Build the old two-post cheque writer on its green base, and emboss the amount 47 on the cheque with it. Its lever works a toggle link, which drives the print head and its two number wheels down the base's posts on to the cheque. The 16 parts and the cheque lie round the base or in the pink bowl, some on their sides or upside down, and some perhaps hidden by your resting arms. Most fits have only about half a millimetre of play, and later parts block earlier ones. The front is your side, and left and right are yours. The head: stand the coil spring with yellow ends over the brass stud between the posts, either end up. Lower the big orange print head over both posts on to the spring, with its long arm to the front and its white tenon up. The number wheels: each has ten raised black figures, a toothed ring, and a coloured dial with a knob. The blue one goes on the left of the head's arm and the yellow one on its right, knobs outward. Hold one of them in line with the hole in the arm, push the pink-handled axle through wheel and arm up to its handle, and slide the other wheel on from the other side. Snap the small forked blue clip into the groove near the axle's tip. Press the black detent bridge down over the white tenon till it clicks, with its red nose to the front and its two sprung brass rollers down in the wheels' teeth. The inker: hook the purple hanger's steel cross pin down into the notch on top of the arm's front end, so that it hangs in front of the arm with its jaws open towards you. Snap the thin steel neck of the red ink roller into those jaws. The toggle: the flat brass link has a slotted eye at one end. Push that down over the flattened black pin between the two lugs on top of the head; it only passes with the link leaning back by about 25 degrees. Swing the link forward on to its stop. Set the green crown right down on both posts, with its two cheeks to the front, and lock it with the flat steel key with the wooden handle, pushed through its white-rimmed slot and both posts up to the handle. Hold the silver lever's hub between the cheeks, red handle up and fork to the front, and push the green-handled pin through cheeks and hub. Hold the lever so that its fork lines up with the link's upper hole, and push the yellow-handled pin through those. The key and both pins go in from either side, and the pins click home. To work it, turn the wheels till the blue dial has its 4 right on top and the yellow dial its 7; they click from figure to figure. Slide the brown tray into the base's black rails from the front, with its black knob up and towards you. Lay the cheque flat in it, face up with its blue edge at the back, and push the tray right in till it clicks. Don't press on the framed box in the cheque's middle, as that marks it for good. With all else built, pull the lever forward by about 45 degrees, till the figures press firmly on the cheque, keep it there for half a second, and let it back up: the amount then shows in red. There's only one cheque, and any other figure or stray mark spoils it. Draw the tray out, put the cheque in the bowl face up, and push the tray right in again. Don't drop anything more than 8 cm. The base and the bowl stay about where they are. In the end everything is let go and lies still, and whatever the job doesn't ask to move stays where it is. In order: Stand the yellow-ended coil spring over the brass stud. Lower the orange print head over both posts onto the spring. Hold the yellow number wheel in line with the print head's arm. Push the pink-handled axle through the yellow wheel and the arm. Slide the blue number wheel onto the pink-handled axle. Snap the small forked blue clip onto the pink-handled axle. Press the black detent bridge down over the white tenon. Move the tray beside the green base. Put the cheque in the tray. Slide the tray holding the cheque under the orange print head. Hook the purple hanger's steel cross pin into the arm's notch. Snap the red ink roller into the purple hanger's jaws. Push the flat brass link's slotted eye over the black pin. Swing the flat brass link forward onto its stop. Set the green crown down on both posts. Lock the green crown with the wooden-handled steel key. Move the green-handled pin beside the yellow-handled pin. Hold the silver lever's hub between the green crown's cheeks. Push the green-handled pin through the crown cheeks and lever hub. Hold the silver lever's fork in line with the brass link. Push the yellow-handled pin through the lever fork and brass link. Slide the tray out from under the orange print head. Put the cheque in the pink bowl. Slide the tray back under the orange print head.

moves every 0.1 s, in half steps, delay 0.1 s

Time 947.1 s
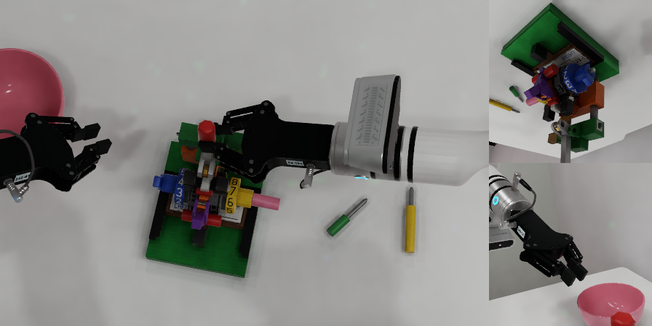C572 R494710329405526516520511597018e583670267 L468706327571557542444509582018e439615287

L513508491526522525500e536492505
L509508491526522527500e538492506
L505506490525524529500e540492504
L503506490525524531500e540490504
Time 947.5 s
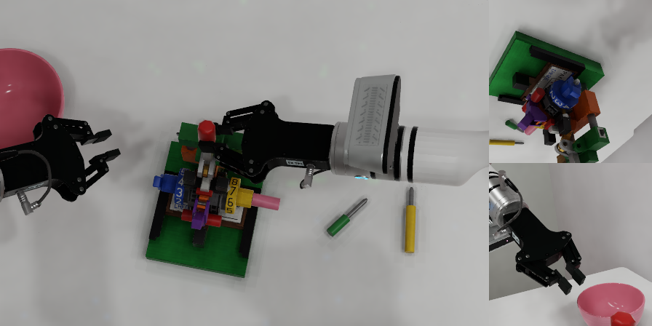C572 R494710329405526516520511597018e583670267 L470707326566561543460481590018e446614288

L501504490527524531500e538490502
L497504492527524531500e538492502
L493504493527526533500e538492500
L491500493525526535500e540492498
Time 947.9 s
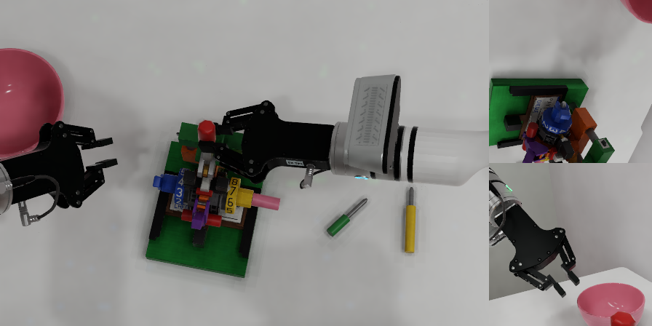C572 R494710329405526516520511597017e583670267 L469708324560567545484456588018e453612288

L489498493525526535500e541490496
L485498493525528536500e539492496
L482496494525528536500e539494496
L480494496525526536500e539494494
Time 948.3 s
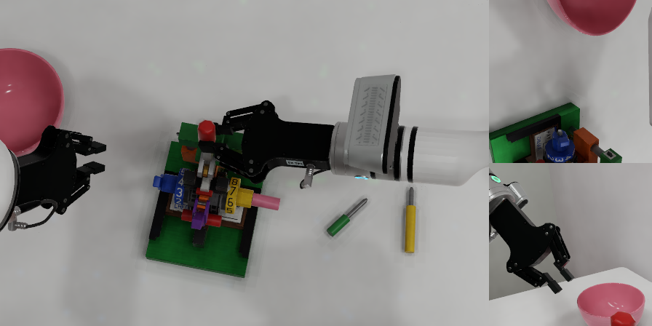C572 R494710329405526516520511597017e583670267 L466708323551572547515439578018e461610288

L478492496523526536500e537494493
L476490498520526538500e537492491
L476486500520526538500e535492491
L474486500521526536500e533494491
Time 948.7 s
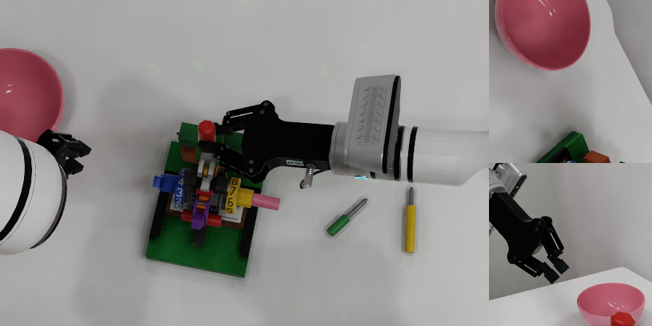C572 R494710329405526516520511597017e583670267 L461706323540576551547436560018e468609286

L472484499519524536500e531496491
L474482500517522536500e531494489
L476480500517522536500e531494489
L474482500515522534500e527498489
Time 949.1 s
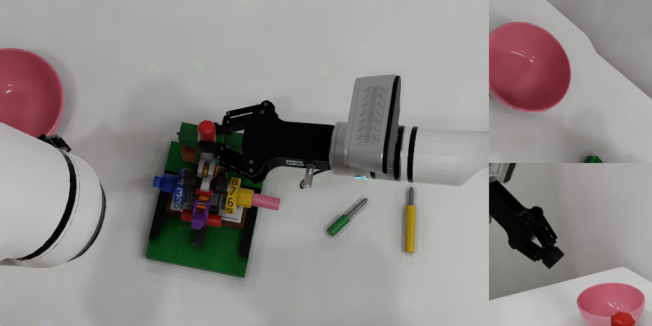C572 R494710329405526516520511597017e583670267 L455702323529578556573444541018e474608284

L474480500513520531500e525498490
L478480502511518529500e523496490
L480480502509516527500e523496490
L480480500510516525500e521498490
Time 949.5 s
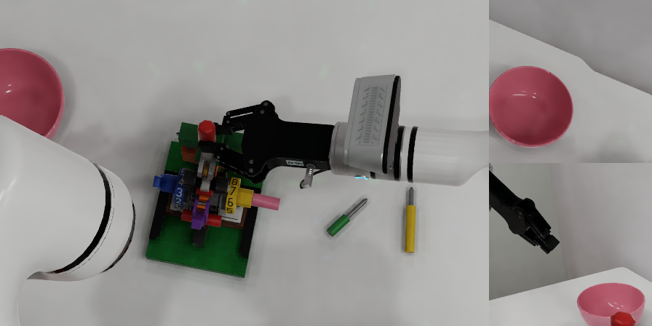C572 R494710329405526516520511597017e583670267 L450698323520578559588459524018e479607282

L482482500508514523500e517498492
L486484501506510521500e517496492
L488486501506508519500e515498491
L490490501505508515500e511500495
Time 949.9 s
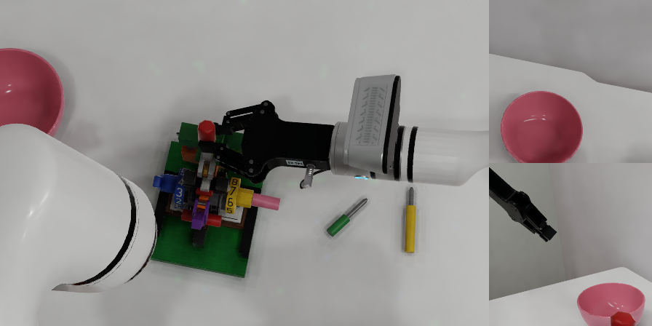C572 R494710329405526516520511597017e583670267 L447694323513577562595473514018e482606281

L492494499503506508500e504502498
L494496499501502506500e502500498
Le504500498
hold
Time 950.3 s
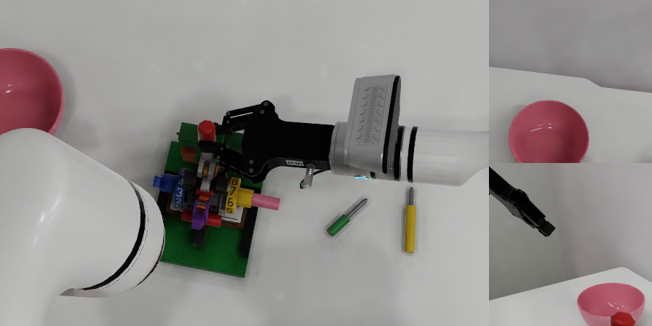C572 R494710329405526516520511597017e583670267 L446693323510576564597478510018e483606280

hold
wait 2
L515510487498516496508
L530522477497532492508
L542532476494516483506
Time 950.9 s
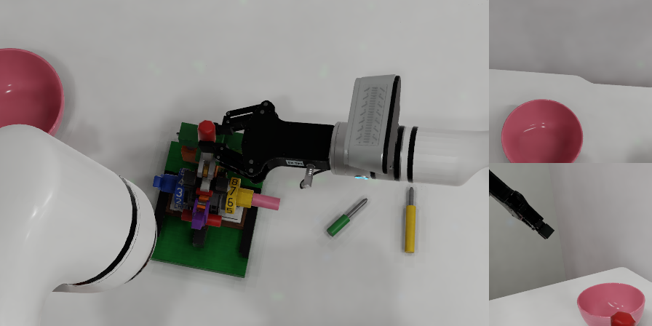C572 R494710329405526516520511597017e583670267 L448694322517577562597478502023e482608281

L552536481492496477500
L552532485494494481500
L549530487494484481500
L555532489490476477500
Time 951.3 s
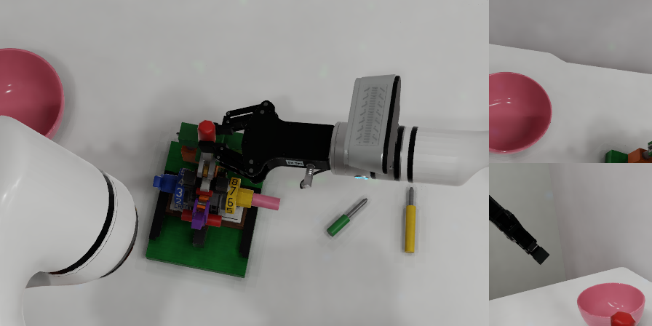C572 R494710329405526516520511597017e583670267 L458701318527576559593464504026e479611283

L559534490490474477500
L557532493492472479500
L559534490490474479500e517486490
L561532490488476477500e507484495
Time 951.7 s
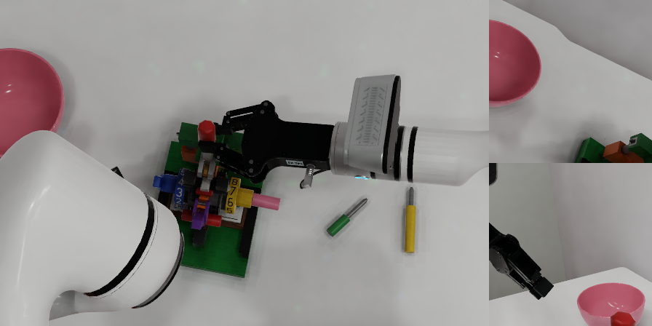C572 R494710329405526516520511597017e583670267 L470708316528576559583450525026e484611280

L534516497480450458500
L510502503473426443500
L495498506470416439500
L498498504470418437500
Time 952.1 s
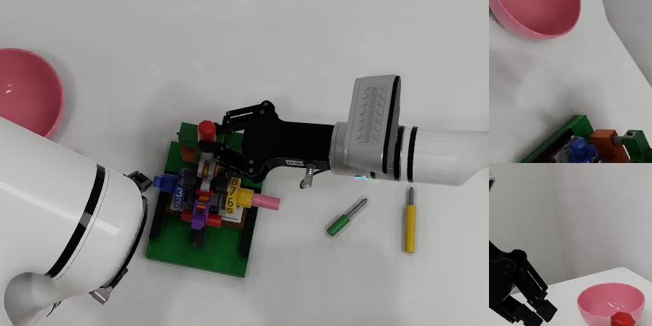C572 R494710329405526516520511597017e583670267 L477712315529576558543435563026e478605282

L496498504470418437500
L494498503470416437500
L520512500476444454500
L547528496485472472500
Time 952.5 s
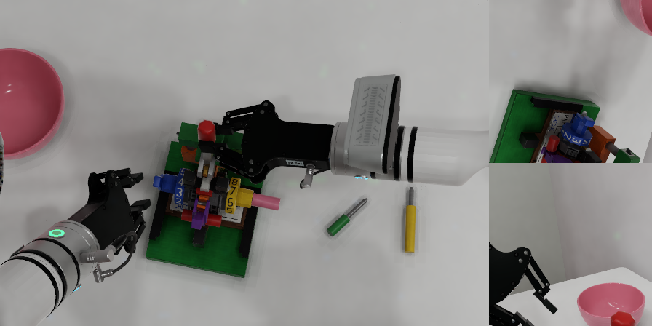C572 R494710329405526516520511597017e583670267 L478712315530576558472449581026e462600286

L541524494491486485500
L541526490492488483500
L553532491490486477500
L549528493492490481500
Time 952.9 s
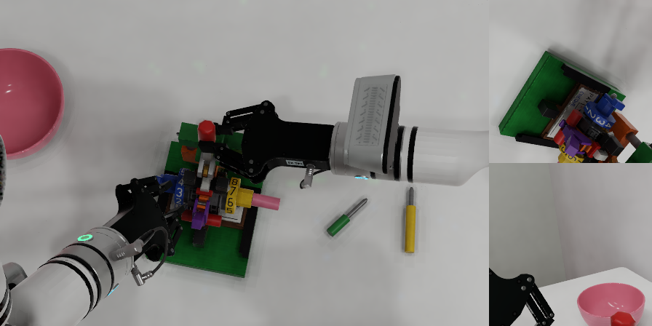C572 R494710329405526516520511597017e583670267 L487717314534575556454461580026e460605287

L545530492490488483500
L555534491488486479500
L553532489490490481500
L551532491491490485500
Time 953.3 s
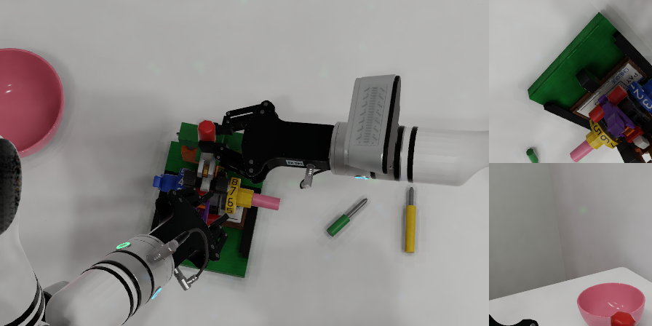C572 R494710329405526516520511597017e583670267 L499723312540574554442474578026e461613288

L557534493491490485500
L565536490490490483500
L537524493493494489500
L539524496495496493500
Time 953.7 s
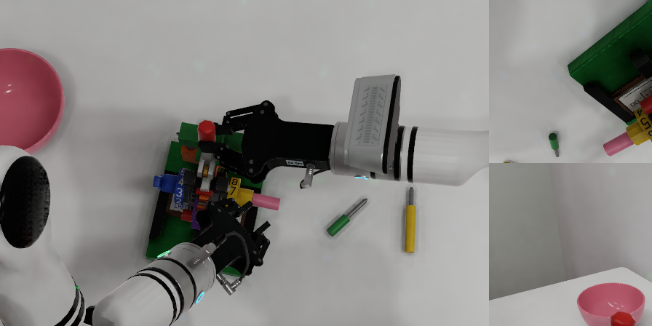C572 R494710329405526516520511597017e583670267 L510729311545572553435486575026e463621288

L552530499495494491500
L563532494493496489500
L539524494495496493500
L532518497496496496500
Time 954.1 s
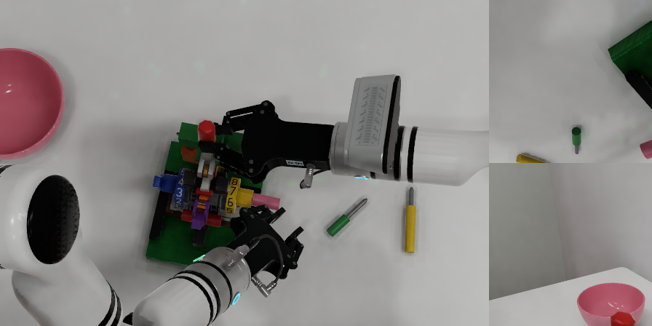C572 R494710329405526516520511597017e583670267 L520735311547571552432492573026e466627286

L532518497496496496500
L530516497497498494500
L524514498496498496500e494522495
L520512498
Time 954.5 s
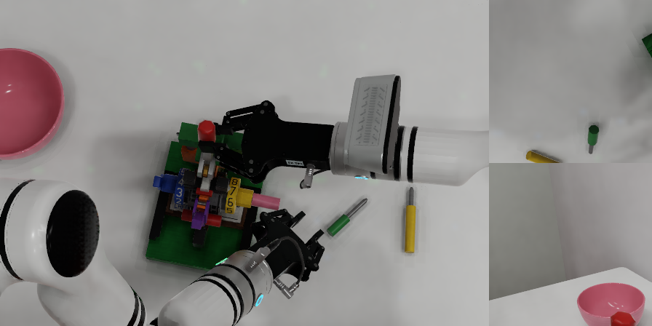C572 R494710329405526516520511597017e583670267 L526738310548571551430496572026e469631285

L514510499498498496500
L512510497
L512508499498498498500
L514508497
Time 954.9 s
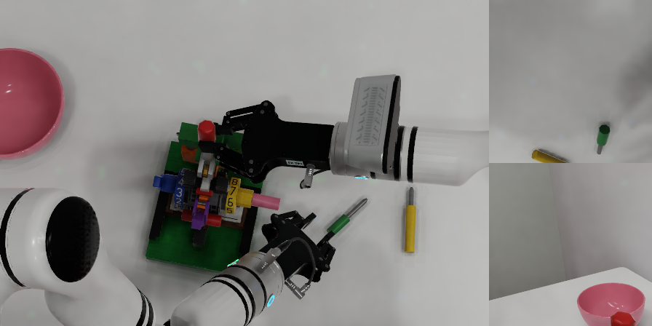C572 R494710329405526516520511597017e583670267 L529740310549570551429498571026e468634284

L514506499498498498500
L508504499e486512501
Le484508500
L498502502
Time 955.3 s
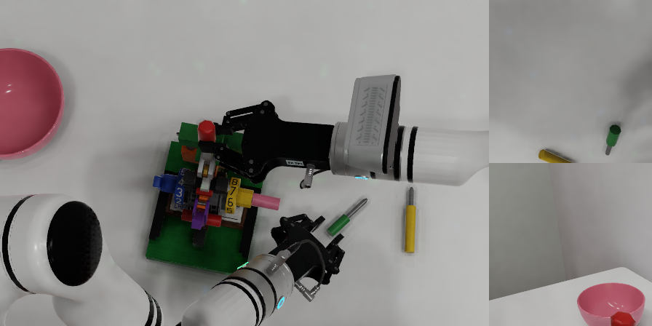C572 R494710329405526516520511597017e583670267 L531741310550571550429500570026e468635284

hold
hold
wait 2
L504524504
L507542509
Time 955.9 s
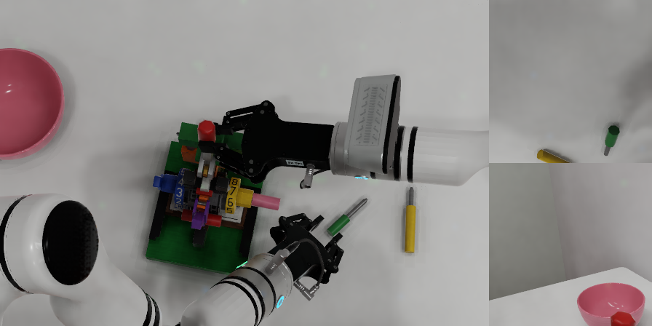C572 R494710329405526516520511597017e583670267 L532742311550570551429500570026e468637283

L506544503
L504526498
L506520503e489524493
L509520509e487526491
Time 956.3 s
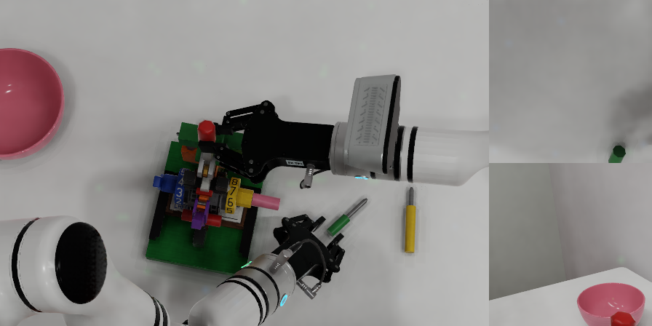C572 R494710329405526516520511597017e583670267 L533748312550570551429500570026e468642281

L507520507
L508516503
L506514503
L504510502
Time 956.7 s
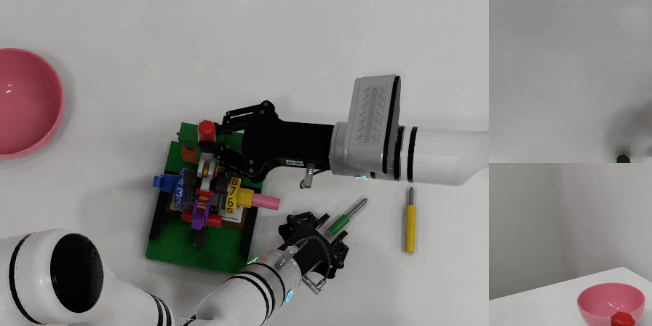C572 R494710329405526516520511597017e583670267 L534752313550570551429500570026e467646279

L504508502
L506510505e489516493
L506510505e487518493
L502506502498498498474
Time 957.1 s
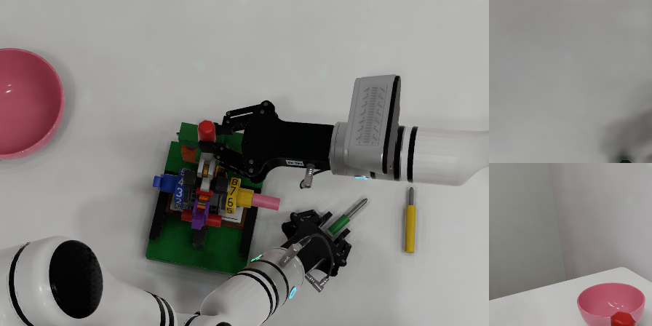C572 R494710329405526516520511597017e583670267 L535754314550570551429499570026e467649278

L502502500498500500474
L500500500500500500486
L500500500500500500490
L500500500500500500490
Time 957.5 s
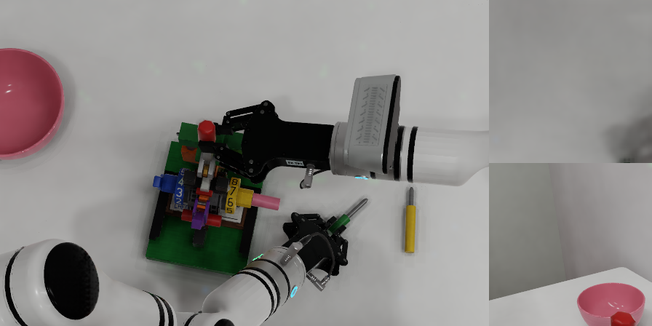C572 R494710329405526516520511597017e583670267 L536754314550571550429501570011e466649278

L498500500500500500490
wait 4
L498474502
L498450500
L467432505
L436430502
L413430504
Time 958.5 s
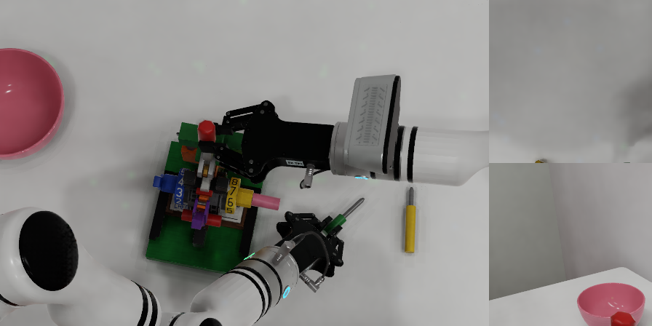C572 R494710329405526516520511597017e583670267 L531744313550571549429502570011e461641283

L407432503
L405434503
L405434501
L403434501
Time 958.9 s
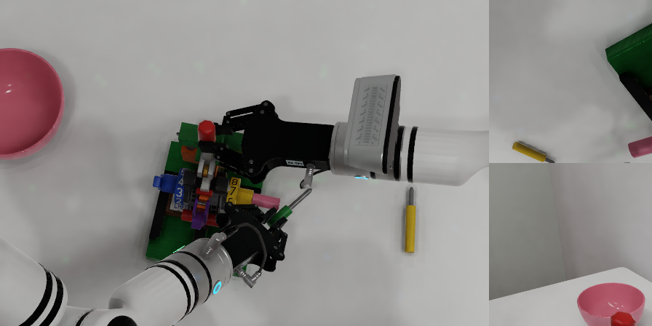C572 R494710329405526516520511597017e583670267 L514731312550571550429501570011e445628286

L401434501
L411452504
L423468505
L427476503
